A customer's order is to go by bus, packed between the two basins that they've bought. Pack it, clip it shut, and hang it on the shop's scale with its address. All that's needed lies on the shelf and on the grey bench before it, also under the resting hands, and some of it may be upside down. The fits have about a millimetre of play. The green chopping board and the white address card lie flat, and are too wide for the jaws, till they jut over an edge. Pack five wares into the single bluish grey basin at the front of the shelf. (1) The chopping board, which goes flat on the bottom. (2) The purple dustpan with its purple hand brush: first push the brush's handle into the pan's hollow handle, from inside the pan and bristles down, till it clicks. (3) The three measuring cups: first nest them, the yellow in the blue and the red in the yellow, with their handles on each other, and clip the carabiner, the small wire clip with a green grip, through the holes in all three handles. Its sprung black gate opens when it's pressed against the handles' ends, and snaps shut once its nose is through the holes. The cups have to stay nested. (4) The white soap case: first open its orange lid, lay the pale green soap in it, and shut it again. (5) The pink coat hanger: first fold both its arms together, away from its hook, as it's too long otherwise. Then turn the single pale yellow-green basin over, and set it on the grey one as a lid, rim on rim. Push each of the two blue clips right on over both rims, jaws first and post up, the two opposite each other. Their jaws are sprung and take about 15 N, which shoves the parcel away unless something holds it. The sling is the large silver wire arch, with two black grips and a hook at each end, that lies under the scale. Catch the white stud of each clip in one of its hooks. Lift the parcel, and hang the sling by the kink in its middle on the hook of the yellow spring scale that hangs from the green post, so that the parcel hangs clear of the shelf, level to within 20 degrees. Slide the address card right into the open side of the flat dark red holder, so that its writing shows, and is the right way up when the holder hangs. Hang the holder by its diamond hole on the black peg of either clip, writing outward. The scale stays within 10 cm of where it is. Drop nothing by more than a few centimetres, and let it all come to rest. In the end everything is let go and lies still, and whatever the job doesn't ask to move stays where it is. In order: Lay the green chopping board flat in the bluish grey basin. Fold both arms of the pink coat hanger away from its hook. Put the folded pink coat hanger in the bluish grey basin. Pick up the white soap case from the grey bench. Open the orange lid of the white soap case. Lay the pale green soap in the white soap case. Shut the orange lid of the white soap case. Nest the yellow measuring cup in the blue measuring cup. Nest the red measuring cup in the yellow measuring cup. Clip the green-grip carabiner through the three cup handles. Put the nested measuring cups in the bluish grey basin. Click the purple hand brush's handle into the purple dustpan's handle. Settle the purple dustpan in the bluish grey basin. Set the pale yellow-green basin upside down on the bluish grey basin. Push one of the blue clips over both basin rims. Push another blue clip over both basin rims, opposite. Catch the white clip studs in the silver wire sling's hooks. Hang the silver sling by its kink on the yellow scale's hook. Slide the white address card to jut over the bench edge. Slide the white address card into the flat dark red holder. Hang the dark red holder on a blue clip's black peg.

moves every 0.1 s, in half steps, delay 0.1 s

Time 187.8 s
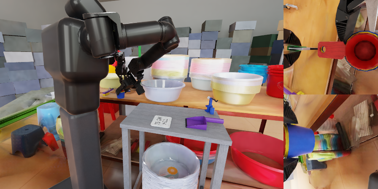C516 R459573507445571544438501422067e530480420 L464563538503595531400501509009e378499540

L499500487e512480503
L499502487499500502492e511476505
L501498494
L501498492
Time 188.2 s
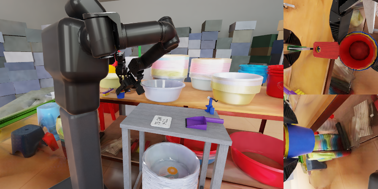C516 R459573507445571544438501422067e530480420 L464563535501595531400499508009e380497540

L500500491
L500500491
L500500491e507478503
L498500490e507474503
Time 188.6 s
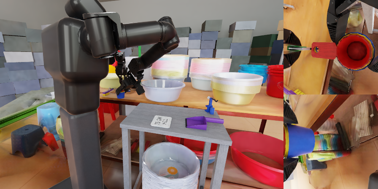C516 R459573507445571544438501422067e530481421 L464563534501595531400499508009e381496540

L498498495
L500500491
L500500489
L500500489e508484501
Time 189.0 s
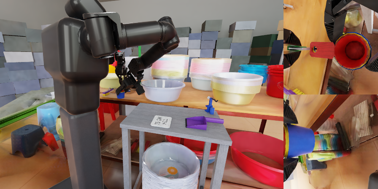C516 R459573507445571544438501422067e530481421 L463563533501595531400499508009e382493540

L500500489e510480502
L500498491
L501500494
L500500496
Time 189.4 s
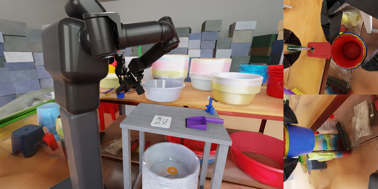C516 R459573507445571544438501422067e530481421 L463563531501595531400499508009e382492541

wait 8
L498502499
L498504499
L498508499
L498510499
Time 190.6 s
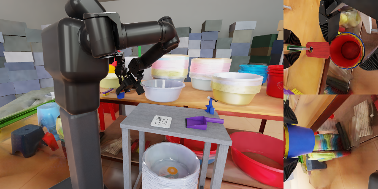C516 R459573507445571544438501422067e530481421 L463563531502595532400499508009e383491541

L498512499e506486501
L498510499e508482501
L499504502
L500506500
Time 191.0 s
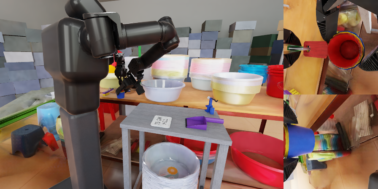C516 R459573507445571544438501422067e530481421 L463565531502595531400499508009e383490541

L501508498
L501508498
L501510498
L500510500e509488500
